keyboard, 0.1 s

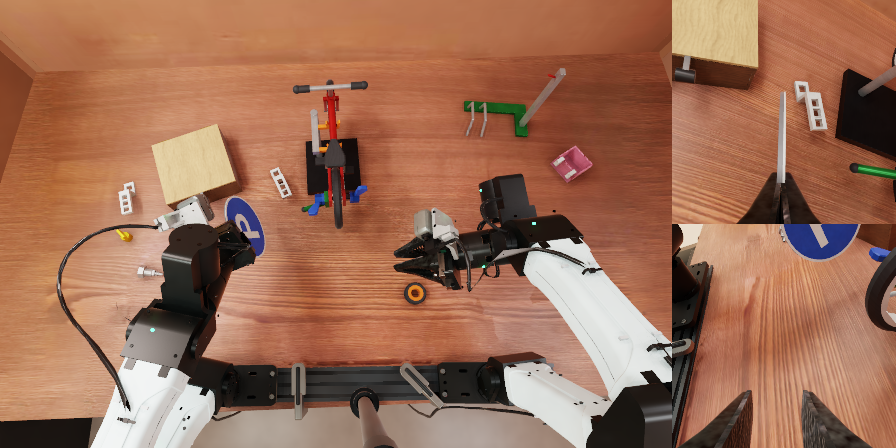R 97 625 143, -90 43 -4, 8 26 96, 26. L -195 617 202, 0 62 78, 90 -34 27, 3. Camera 786, -2 95 32, 100 2 0

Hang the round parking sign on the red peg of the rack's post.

R> f1 s1 x1 L> d7 r3 s8 k2 e7 j2 x3
